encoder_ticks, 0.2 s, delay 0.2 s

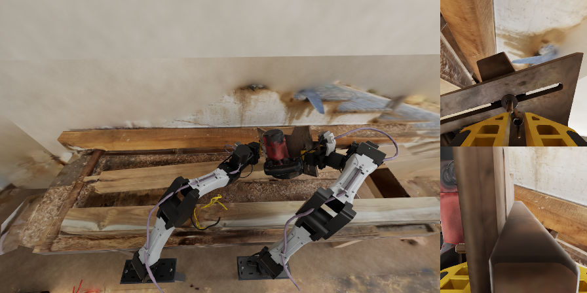R joints -49 114 117 -87 -67 -78, 368 -418 301, 72 58 -39, 59 -80 -9, 32. L joints -47 133 101 22 -4 -109, 471 -256 207, 73 -67 -15, 31 12 94, 11. Camera -61 -54 871, 63 -1 -78, -3 -100 0
1490,3346,3381,1055,1287,1160,32,1512,3557,3200,2302,1999,812,11

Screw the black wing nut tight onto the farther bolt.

1506,3348,3385,1045,1282,1176,0,1508,3563,3207,2295,1992,812,0
